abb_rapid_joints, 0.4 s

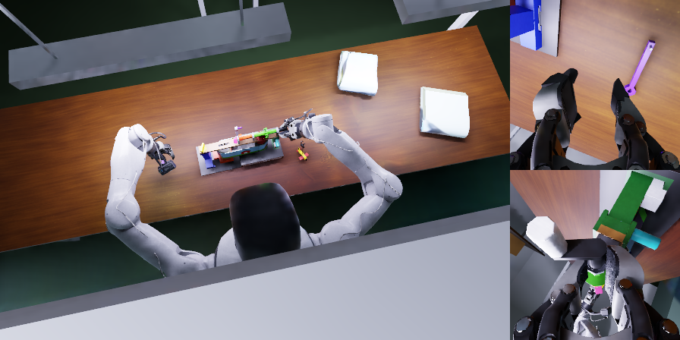R joints -14 -31 24 -98 131 51 -36, 511 -193 193, 40 48 -78, -88 -2 -47, 18. L joints -20 -47 32 -58 137 -19 74, 506 338 150, -5 -26 -96, -28 93 -23, 33. Camera 63 16 1425, 23 -4 -97, -20 -98 -1
T_ROB_R: MoveAbsJ [-13.6,-30.7,24.3,-97.9,131.3,50.8,-35.8], vmax, fine, tool0;
T_ROB_R: g_MoveTo 18.2;
T_ROB_L: MoveAbsJ [-19.9,-46.6,32.1,-57.7,136.5,-18.7,73.6], vmax, fine, tool0;
T_ROB_L: g_MoveTo 32.7;

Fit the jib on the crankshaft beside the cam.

T_ROB_R: g_MoveTo 4.4;
T_ROB_L: MoveAbsJ [-16.1,-46.7,38.0,-60.9,147.1,-14.2,60.8], vmax, fine, tool0;
T_ROB_L: g_MoveTo 32.4;
